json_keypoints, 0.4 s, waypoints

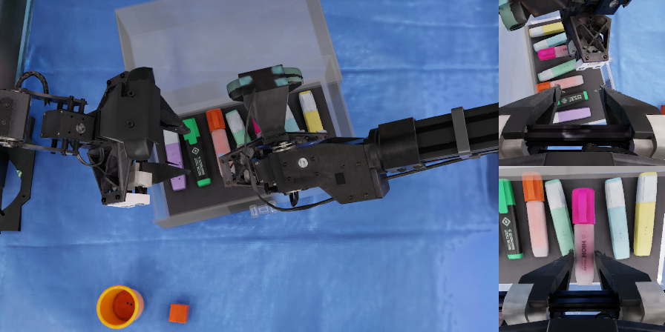R 25 -5 60, 33 9 -94, 24 -97 -1, 24. L -1 110 179, 4 -67 -74, -100 -3 -3, 47. Camera -166 1 782, 23 3 -97, 1 -100 -3
{"right": {"points": [-14.6, -16.0, 173.2, 19.6, 16.8, 60.8, 30.2, -26.1, 60.1]}, "left": {"points": [-6.3, 190.7, 268.0, -34.7, 109.2, 178.1, 32.5, 111.2, 180.2]}}

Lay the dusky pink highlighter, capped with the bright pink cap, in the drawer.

{"right": {"points": [2.6, -17.6, 152.5, 40.0, 1.3, 39.6, 44.8, -18.1, 39.7]}, "left": {"points": [-6.4, 190.9, 268.0, -35.0, 109.3, 178.0, 33.4, 111.0, 180.8]}}
